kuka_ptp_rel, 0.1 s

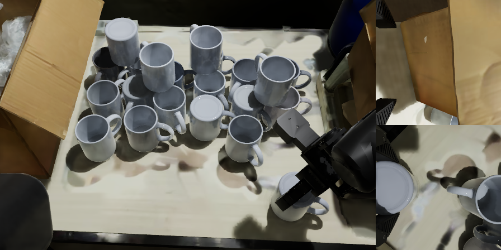R joints -20 -103 39 -124 -73 52 17, 325 -429 76, 13 11 -99, 65 -76 0, 81. L joints 61 9 49 -155 30 38 -33, 265 336 137, 78 -24 -58, -28 -96 3, 108. Camera -2 -200 862, 54 1 -84, 1 -100 -1

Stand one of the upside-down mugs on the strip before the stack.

R: GRIP(102.4)
